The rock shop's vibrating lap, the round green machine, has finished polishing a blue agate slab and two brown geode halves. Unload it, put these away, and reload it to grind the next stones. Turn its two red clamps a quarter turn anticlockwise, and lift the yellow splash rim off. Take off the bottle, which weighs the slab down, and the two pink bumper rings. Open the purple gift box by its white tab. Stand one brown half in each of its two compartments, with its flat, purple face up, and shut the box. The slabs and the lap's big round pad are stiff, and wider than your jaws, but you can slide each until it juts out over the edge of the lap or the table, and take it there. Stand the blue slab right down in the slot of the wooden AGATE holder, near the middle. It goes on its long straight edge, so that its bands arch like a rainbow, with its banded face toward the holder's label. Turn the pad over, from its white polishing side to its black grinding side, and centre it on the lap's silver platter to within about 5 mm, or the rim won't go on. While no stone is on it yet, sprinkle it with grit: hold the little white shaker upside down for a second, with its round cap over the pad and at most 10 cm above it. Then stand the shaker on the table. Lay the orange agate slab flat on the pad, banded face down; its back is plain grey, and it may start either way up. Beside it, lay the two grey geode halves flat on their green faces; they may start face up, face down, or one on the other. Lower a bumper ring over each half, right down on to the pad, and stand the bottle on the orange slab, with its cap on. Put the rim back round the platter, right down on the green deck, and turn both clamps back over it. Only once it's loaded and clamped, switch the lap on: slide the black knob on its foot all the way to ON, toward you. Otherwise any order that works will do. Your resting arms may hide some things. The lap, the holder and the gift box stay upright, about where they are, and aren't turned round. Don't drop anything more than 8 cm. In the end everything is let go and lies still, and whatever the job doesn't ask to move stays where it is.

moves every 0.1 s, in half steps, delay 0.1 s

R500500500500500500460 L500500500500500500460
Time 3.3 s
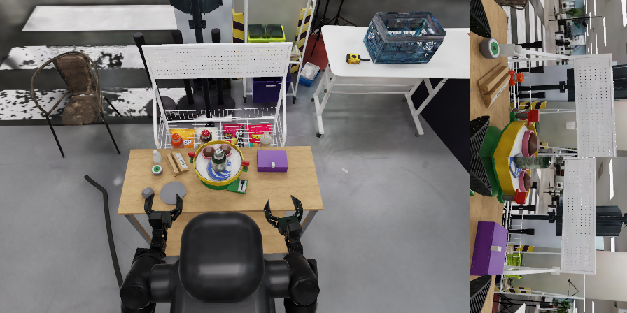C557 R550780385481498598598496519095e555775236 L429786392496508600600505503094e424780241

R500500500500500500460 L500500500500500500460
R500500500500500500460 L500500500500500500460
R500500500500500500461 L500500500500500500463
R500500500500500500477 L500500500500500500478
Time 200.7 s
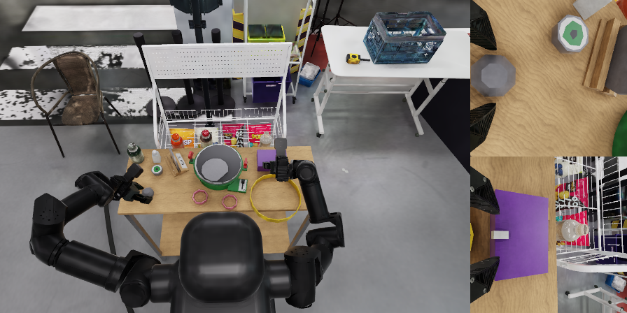C557 R551796431499579562600500501058e586768331 L402817399533588533571500430067e369706313

L500500500500500500480
L500500500500500500493
L500500500500500500493
L500500500500500500493
L500472500
L500442500
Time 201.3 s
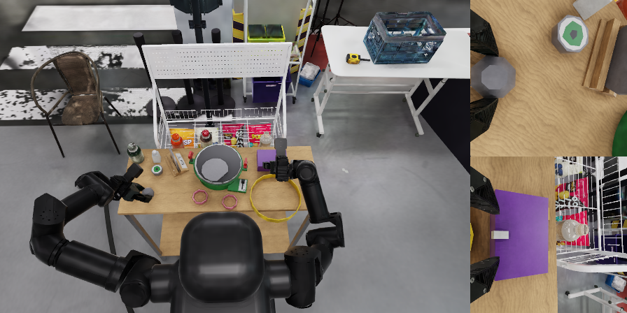C557 R551796431499579562600500501058e586768331 L401816399533588533571500430052e370705313

L525418519502496500490
L546414531502492500490
L568418540502492500490
L576428544502492500490
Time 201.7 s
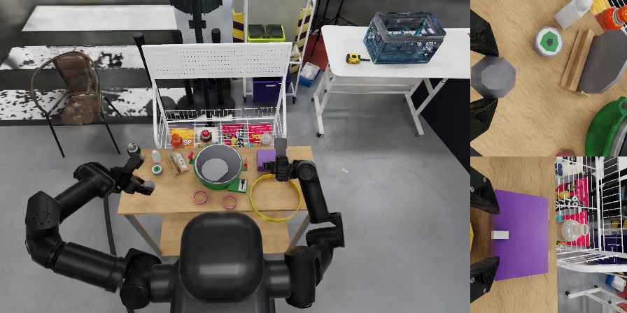C557 R551796431499579562600500501058e586768331 L407801403531588535575499434052e371699312

L578434544500492502490
L576438542500490502490
L575438546500488500490
L577444546500488500490
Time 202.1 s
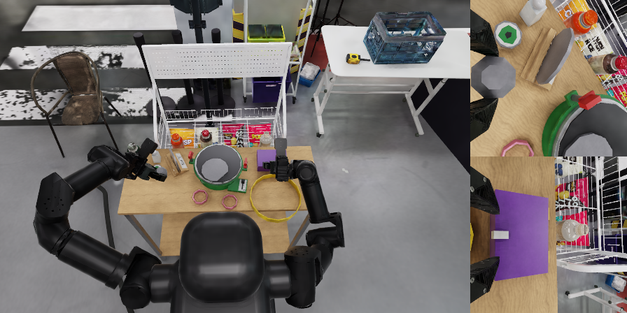C557 R551796431499579562600500501058e586768331 L423787412528588538580499441052e379690321

L568458544502490502490
L560470537500492502490
L556478533500492500490
L558480537502492500490e542494538
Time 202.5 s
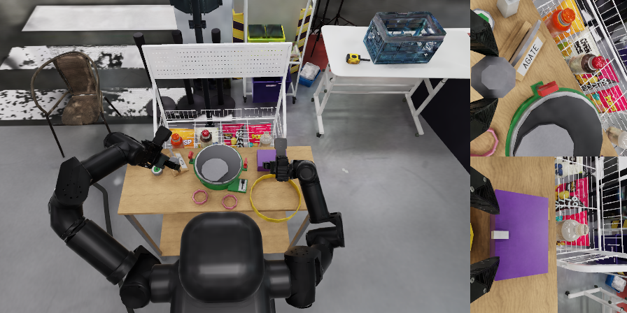C557 R551796431499579562600500501058e586768331 L437779421525588540585500447052e390684330

L560488537500490500490
L562490536500490500490
L560498537500492502490
L562504538500492500490
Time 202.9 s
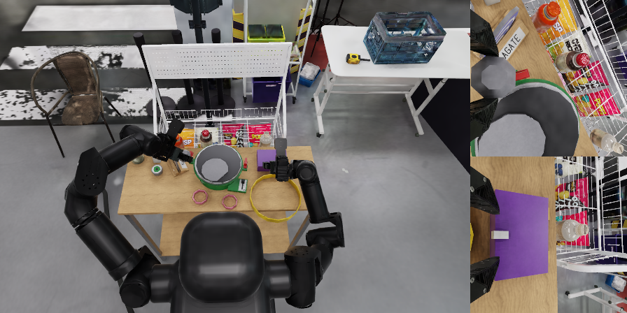C557 R551796431499579562600500501058e586768331 L450777428522588542589500454052e400683338

L562508538500492500490
L560512537500492500490
L562514538502492500490
L560518537502492500490
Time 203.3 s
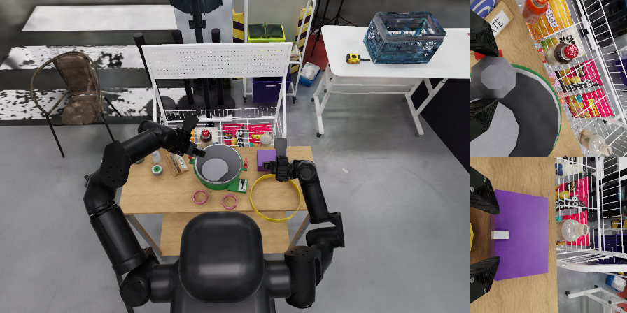C557 R551796431499579562600500501058e586768331 L462779436519588543591500459052e412685346

L537510522
L537510522500494500490
L548514533500492500490e544538529
L560520529500494500490e548546531
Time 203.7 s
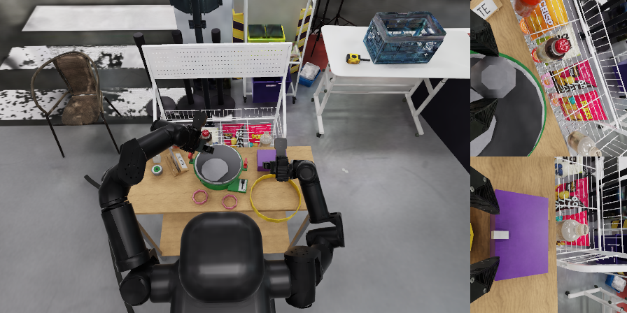C557 R551796431499579562600500501058e586768331 L471782442516588544593501464052e421688351

L533512520
L523518511
L517528511500498500490
L520532507
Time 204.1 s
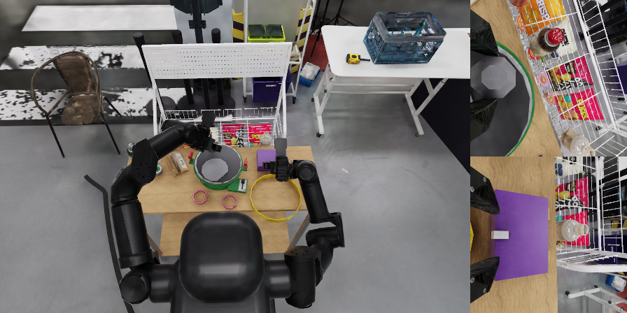C557 R551796431499579562600500501058e586768331 L478786446515588545594500467052e427695355

L512522507498498500490e503534510
L506518504e494532508
L506518500
L502516498
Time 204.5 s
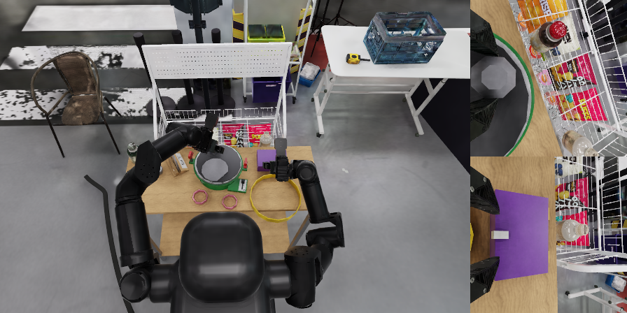C557 R551796431499579562600500501058e586768331 L480791447515589544595500468052e429701357

L502514500
L502514498
L502516498e490520503
L502512498e488520503
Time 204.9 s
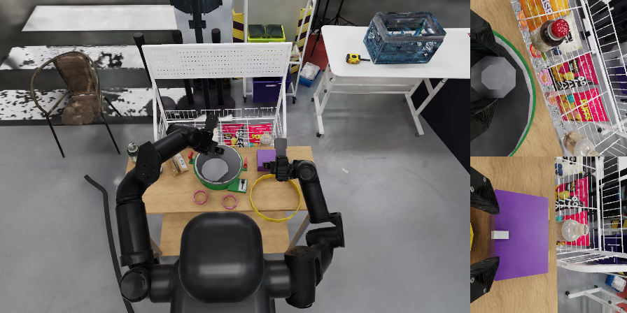C557 R551796431499579562600500501058e586768331 L480793447515588545595501468052e428702357

L504508496
L502506496
L502506496
L502504496
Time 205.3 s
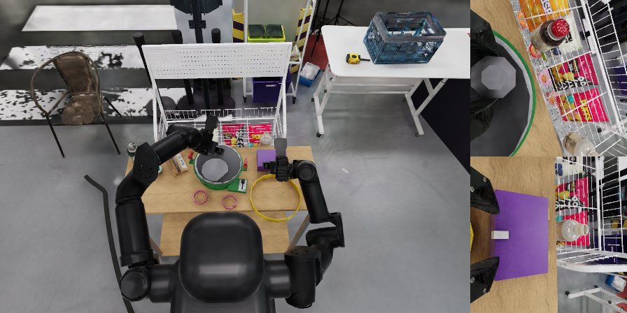C557 R551796431499579562600500501058e586768331 L480794447515588545595500468052e427705358

L502504496
L502506496
L502504496
L502504496
L502504496500500500519
L502504496500500500519
L497474482500500500515
L489440473502500500506
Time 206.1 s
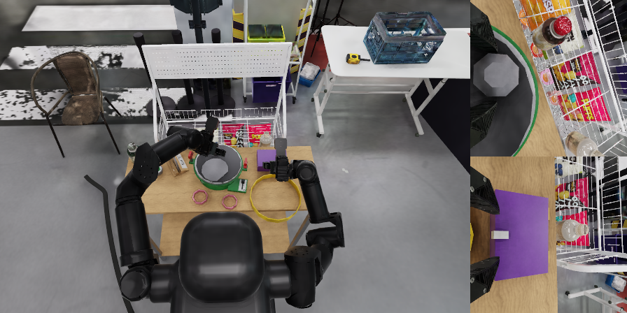C557 R551796431499579562600500501058e586768331 L480794446515589544595500468066e425704357

L462422470502498498500
L436426462502494498500e414464465
L425446472502490500500e418478465
L443466477500494498500
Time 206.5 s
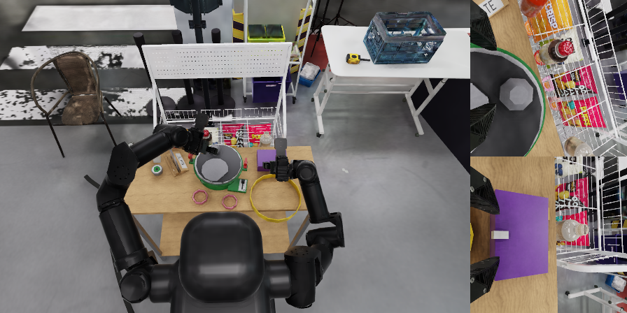C557 R551796431499579562600500501058e586768331 L469781440513588545596500472069e413697352

L443474479502494500500
L455478489502494500500
L457486488502494500500
L443488483502494500500
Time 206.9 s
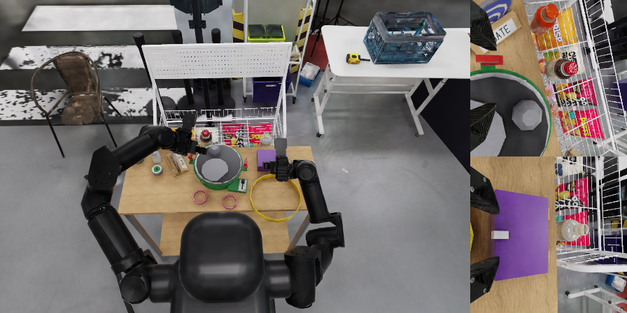C557 R551796431499579562600500501058e586768331 L458777436511588546597500476069e402695346

L429488482502492500500
L455490487
L457502488502494500500
L445510485502492500500
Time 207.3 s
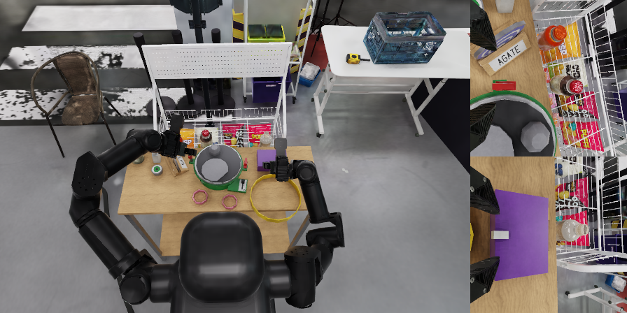C557 R551796431499579562600500501058e586768331 L447776433509588547598500481069e394696341

L431516484502490500500
L457508490502494500500
L459516488502494500500
L451526487502492498500
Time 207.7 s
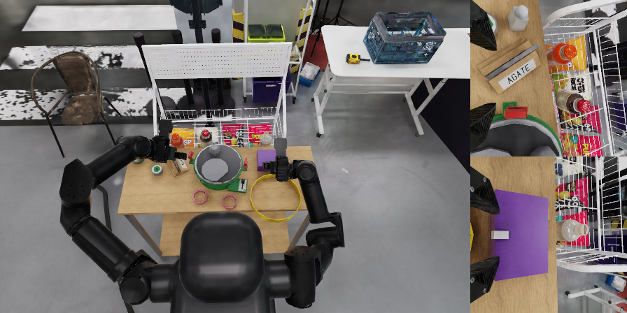C557 R551796431499579562600500501058e586768331 L435780430506587548599500486069e387698336

L439536484500490498500
L463526488500494500500
L465528488502494500500
L457538488502492500500
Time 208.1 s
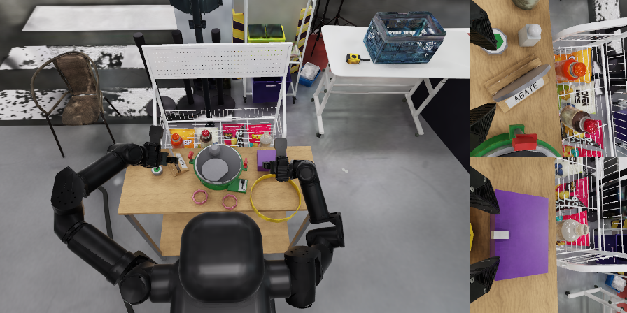C557 R551796431499579562600500501058e586768331 L425786428504587549600500492069e381702331

L449548483500492500500
L467532488
L471524490500494498500
L474522493500494498500
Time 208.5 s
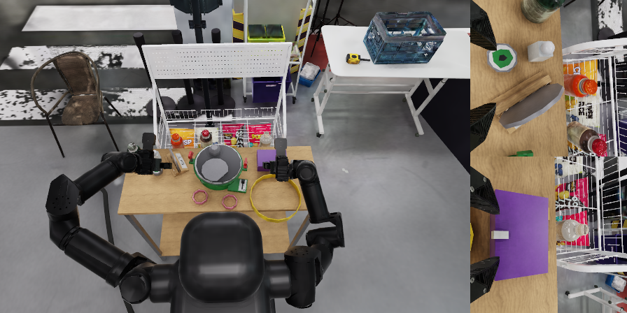C557 R551796431499579562600500501058e586768331 L416793425502587550600500496069e377706327

L474522493
L480518495502496500500
L482514497
L486512495
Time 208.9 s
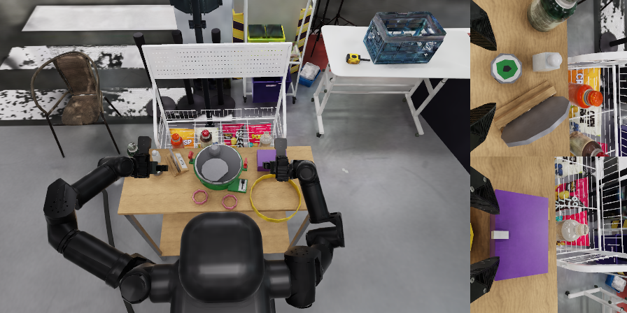C557 R551796431499579562600500501058e586768331 L411798424500587550600500499069e375708325

L490508497
L488506497500498500500
L488508497
L488508499500496500500
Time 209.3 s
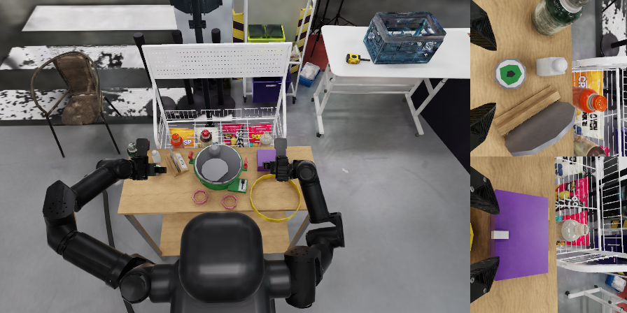C557 R551796431499579562600500501058e586768331 L409800423500587550600500499069e375709324

L490506499
L494500502
L496498502
hold
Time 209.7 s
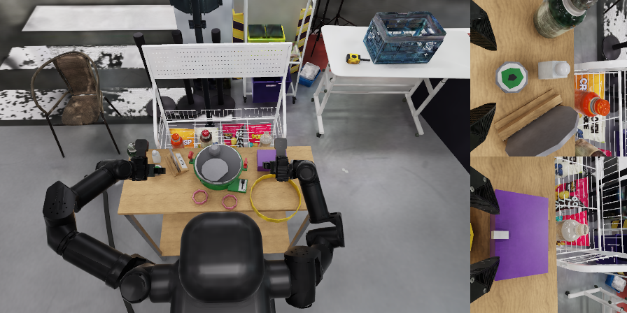C557 R551796431499579562600500501058e586768331 L408801423499587549600500501069e375709324

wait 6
L501512510
L503526520502502500500
L501536520
L497534516
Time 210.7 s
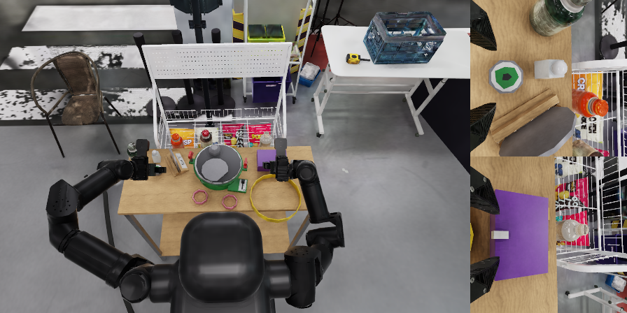C557 R551796431499579562600500501058e586768331 L408804425500586551600500500069e376710326

L499526516
L499514510
L500512508
L500514508
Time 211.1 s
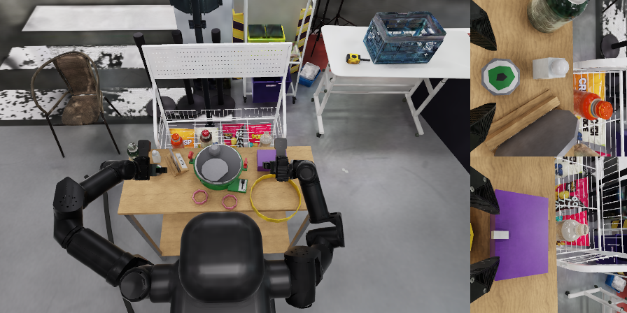C557 R551796431499579562600500501058e586768331 L408808428500586550600500500069e378712329

L500516508
L498516508
L500514508
L500514508
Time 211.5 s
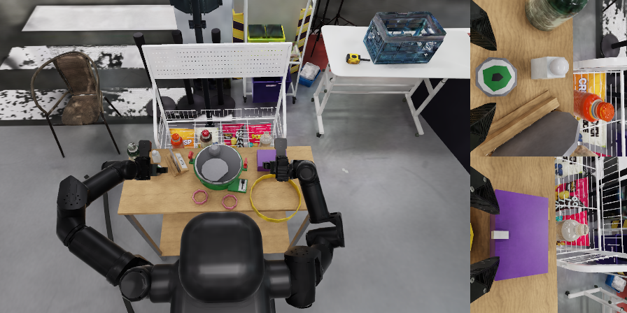C557 R551796431499579562600500501058e586768331 L408811429500586550600500500069e379712331

L500510506
L498506502
hold
hold
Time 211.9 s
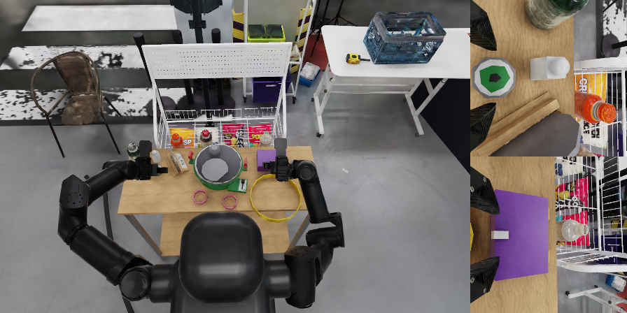C557 R551796431499579562600500501058e586768331 L408812430500586550600500500069e380713332

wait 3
R500500500500500500515 L502500500500500500475
R500500500500500500515 L500500500500500500475
R500500500500500500512 L500500500500500500480
R500500500500500500505 L500500500500500500492
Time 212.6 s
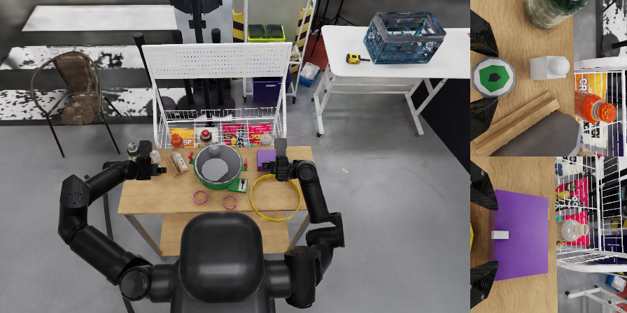C557 R551796431499579562600500501069e586768331 L408812430500586550600500500052e380713332

L500500500500500500493
L500500500500500500493
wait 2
R484490495510490509500 L502470498
R469478490517480515500 L502440498
